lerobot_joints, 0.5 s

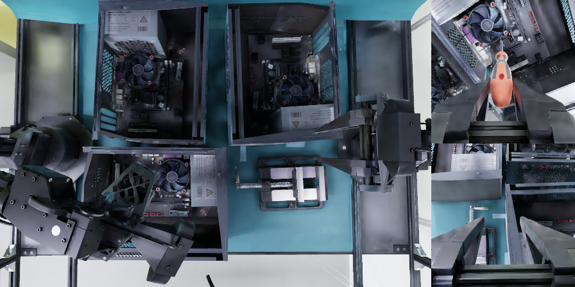R joints 1 -41 25 -1 61 1, -1 -186 357, 0 71 -70, 100 0 0, 42. L joints -18 -4 -10 -1 103 10, -104 154 320, -1 -1 -100, -87 49 0, 22. Camera -19 14 830, 5 -2 -100, -1 -100 2
{"right_j1.pos": 1.3, "right_j2.pos": -40.9, "right_j3.pos": 24.7, "right_j4.pos": -1.4, "right_j5.pos": 60.9, "right_j6.pos": 1.4, "right_grip.pos": 59, "left_j1.pos": -18.2, "left_j2.pos": -4.4, "left_j3.pos": -10.2, "left_j4.pos": -0.5, "left_j5.pos": 102.8, "left_j6.pos": 10.4, "left_grip.pos": 31}

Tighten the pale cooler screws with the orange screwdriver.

{"right_j1.pos": 1.3, "right_j2.pos": -40.9, "right_j3.pos": 24.7, "right_j4.pos": -1.4, "right_j5.pos": 60.9, "right_j6.pos": 1.4, "right_grip.pos": 60, "left_j1.pos": -18.4, "left_j2.pos": -5.9, "left_j3.pos": -3.1, "left_j4.pos": -0.3, "left_j5.pos": 98.1, "left_j6.pos": 13.4, "left_grip.pos": 0}
